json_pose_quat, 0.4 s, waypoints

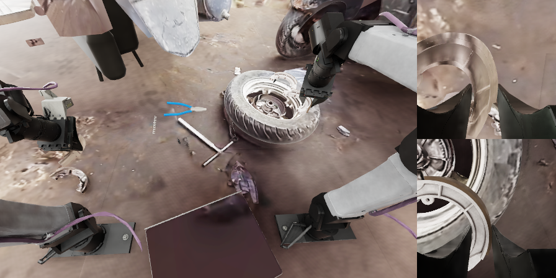R 342 -351 185, 42 -35 -84, -48 -87 12, 23. L 263 426 81, 51 -3 -86, -2 -100 2, 30. Camera -81 10 551, 61 -5 -79, -5 -100 2
{"right": {"position": [0.342, -0.351, 0.185], "rotation": [0.128, 0.932, -0.224, 0.256], "gripper": 0.023}, "left": {"position": [0.263, 0.426, 0.081], "rotation": [0.013, 0.964, -0.005, 0.265], "gripper": 0.030}}

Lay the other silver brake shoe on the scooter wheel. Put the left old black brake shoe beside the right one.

{"right": {"position": [0.389, -0.418, 0.174], "rotation": [0.194, 0.878, -0.358, 0.251], "gripper": 0.000}, "left": {"position": [0.243, 0.362, 0.081], "rotation": [0.002, 0.956, -0.009, 0.292], "gripper": 0.000}}
